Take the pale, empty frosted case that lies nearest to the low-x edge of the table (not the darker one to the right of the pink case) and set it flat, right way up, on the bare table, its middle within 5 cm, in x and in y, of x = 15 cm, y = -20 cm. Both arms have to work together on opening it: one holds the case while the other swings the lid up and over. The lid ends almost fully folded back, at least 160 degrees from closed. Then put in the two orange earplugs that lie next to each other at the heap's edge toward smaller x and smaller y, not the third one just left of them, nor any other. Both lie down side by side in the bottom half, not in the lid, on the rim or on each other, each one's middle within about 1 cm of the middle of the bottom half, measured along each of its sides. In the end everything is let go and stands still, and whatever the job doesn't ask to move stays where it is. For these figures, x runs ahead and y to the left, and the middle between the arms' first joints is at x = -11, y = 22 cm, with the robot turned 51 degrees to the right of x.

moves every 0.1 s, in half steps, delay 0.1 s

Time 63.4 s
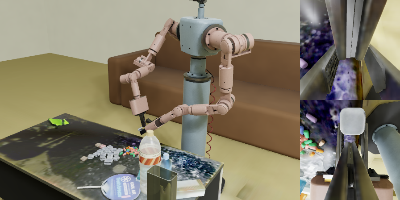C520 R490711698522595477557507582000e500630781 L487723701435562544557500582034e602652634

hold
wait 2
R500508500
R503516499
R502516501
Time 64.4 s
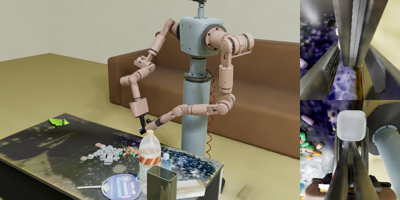C520 R490715698522595477556507582000e501630781 L487723701435562544557500582034e602652634

R484492509
R481494512
R478494514
R475496517
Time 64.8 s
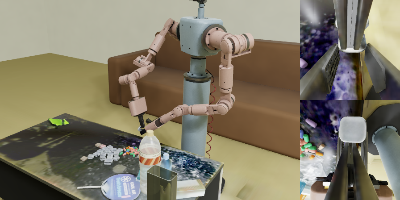C520 R487714700522595477556507582000e500629782 L487723701436563544557500582034e602652634

R475498517
R483500511
R485504512499502497500
R481506512496500494500
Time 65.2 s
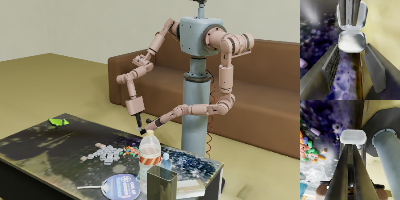C520 R483713703522595477556507582000e498629784 L487723701436563544557500582034e602652634

R481508512496500494500
R483512511
R486520510
R491514507
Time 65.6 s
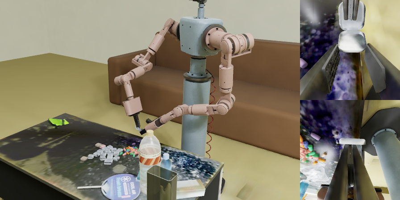C520 R480716705525594475556507582000e496628785 L487723701436563544557500582034e602652634

R497514503
R497518503
R499520502
R501518498
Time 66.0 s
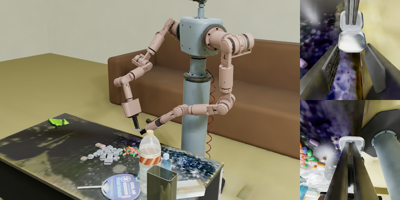C520 R478719706525594475557507582000e496628784 L487723701436563544557500582034e602652634

R501512498
R501506498
R500492500
R497480501
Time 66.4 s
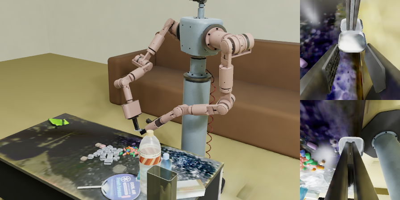C520 R478721706525594475557507582000e496628784 L487723701436563544557500582034e602652634

R494484504503500503540
R491494507506502506540
R492498506507500509529
R492498506506500506508
